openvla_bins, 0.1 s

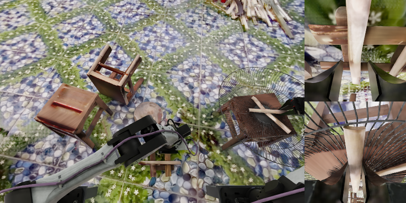R 628 52 668, 1 45 89, -9 89 -45, 19. L 46 259 797, -1 48 87, 1 87 -48, 45. Camera 875, 0 -47 -88

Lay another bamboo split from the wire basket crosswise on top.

129 127 127 128 128 128 27 128 128 128 128 128 128 132
